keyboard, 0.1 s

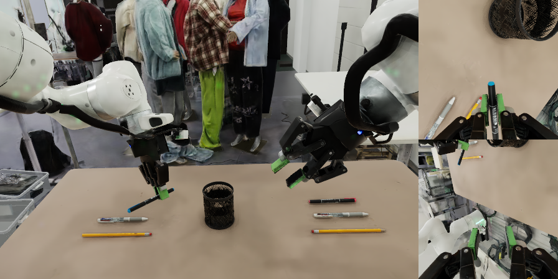R 125 309 485, -74 67 2, 67 74 -3, 36. L -150 454 644, 24 93 -29, 58 -38 -72, 10. Camera 555, -3 43 90, 100 6 0

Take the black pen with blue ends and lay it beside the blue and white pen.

R> d3 r2 L> a9 f4 w9 i2 e4 j1 x10
